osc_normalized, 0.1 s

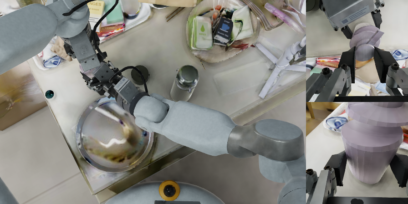R 502 263 56, 56 68 -47, 77 -63 -1, 57. L 503 249 159, 0 1 -100, -43 90 1, 27. Camera 150 53 1243, 20 1 -98, 3 -100 0

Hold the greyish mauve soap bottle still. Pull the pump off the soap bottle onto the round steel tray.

[0.003, 0.002, 0.003, 0.000, 0.000, 0.000, 0.42, 0.005, 0.000, 0.013, 0.000, 0.000, 0.000, 1.00]
